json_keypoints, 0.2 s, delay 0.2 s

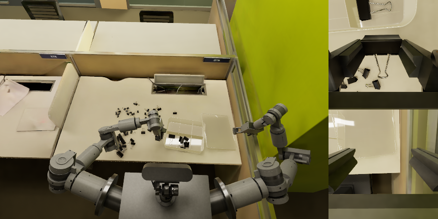R 402 -478 272, 24 3 -97, -4 -100 -4, 74. L 447 45 109, 8 -12 -99, -97 22 -10, 49. Camera -178 8 1437, 54 1 -84, 4 -100 1
{"right": {"points": [373.1, -481.5, 388.5, 403.5, -430.5, 274.0, 399.9, -524.5, 269.9]}, "left": {"points": [437.1, 59.4, 228.0, 413.2, 52.9, 105.6, 480.1, 38.0, 112.7]}}

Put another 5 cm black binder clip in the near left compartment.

{"right": {"points": [373.1, -481.6, 388.5, 403.4, -430.5, 274.1, 399.9, -524.5, 269.9]}, "left": {"points": [442.7, 38.1, 228.9, 425.0, 26.3, 107.3, 481.4, 17.9, 113.5]}}
